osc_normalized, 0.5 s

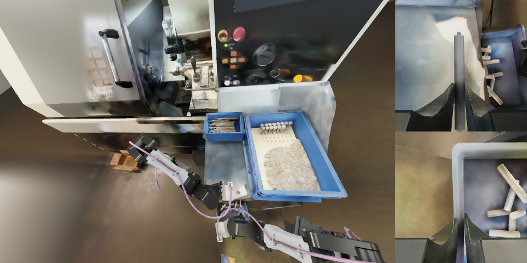R -113 -37 -57, -21 54 -82, 82 55 15, 7. L -4 35 54, 35 -68 -65, -89 -45 -2, 12. Camera -51 -5 805, 37 39 -84, 43 -88 -22

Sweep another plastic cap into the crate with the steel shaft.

[0.000, 0.000, 0.000, 0.000, 0.000, 0.000, 1.00, 0.305, 0.236, -0.015, 0.004, 0.010, -0.096, 1.00]
